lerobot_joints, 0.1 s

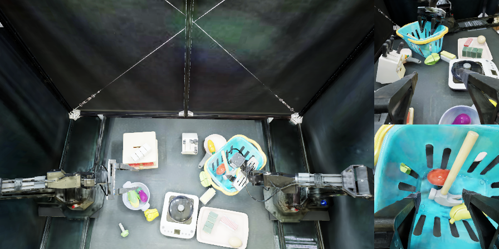R joints -9 -31 59 -35 34 55, 103 -209 116, 39 47 -79, 79 -62 2, 56. L joints 13 -57 76 37 -14 -28, 35 194 217, 7 -98 -16, -99 -5 -11, 59. Camera -217 8 1239, 44 -1 -90, 1 -100 2
{"right_j1.pos": -8.8, "right_j2.pos": -31.5, "right_j3.pos": 58.6, "right_j4.pos": -35.1, "right_j5.pos": 33.6, "right_j6.pos": 54.7, "right_grip.pos": 94, "left_j1.pos": 13.2, "left_j2.pos": -57.0, "left_j3.pos": 75.7, "left_j4.pos": 37.4, "left_j5.pos": -13.7, "left_j6.pos": -27.9, "left_grip.pos": 100}

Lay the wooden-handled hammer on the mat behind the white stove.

{"right_j1.pos": -8.3, "right_j2.pos": -24.6, "right_j3.pos": 54.6, "right_j4.pos": -45.5, "right_j5.pos": 39.0, "right_j6.pos": 76.5, "right_grip.pos": 72, "left_j1.pos": 13.2, "left_j2.pos": -57.0, "left_j3.pos": 75.8, "left_j4.pos": 37.4, "left_j5.pos": -13.7, "left_j6.pos": -27.9, "left_grip.pos": 100}
